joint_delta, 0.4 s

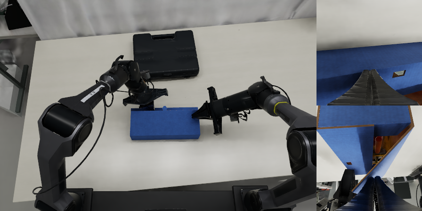R joints -1 102 -50 60 62 53, 274 -122 123, -4 76 -65, -100 -2 3, 0. L joints -28 124 -89 -25 62 -19, 332 34 71, -18 -32 -93, 10 -95 30, 0. Camera -2 1 868, 39 1 -92, -1 -100 -2

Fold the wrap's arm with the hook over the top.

R497537481522466481500 L498524519512497497500
